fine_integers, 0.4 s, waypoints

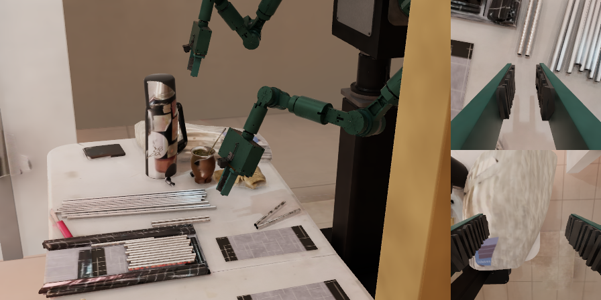R 441 -452 272, 24 2 -97, -5 -100 -3, 80. L 475 153 90, 44 9 -89, 19 -98 -1, 21. Camera 853 1692 915, -22 -89 -41, -97 24 0
44107,-45168,27152,-30952,779,-3843,8000,47458,15277,8994,-29963,-2842,-7094,2146

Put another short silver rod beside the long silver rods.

43986,-45366,27032,-30958,806,-3852,8000,32066,13778,8595,-27596,-8700,-7214,2104
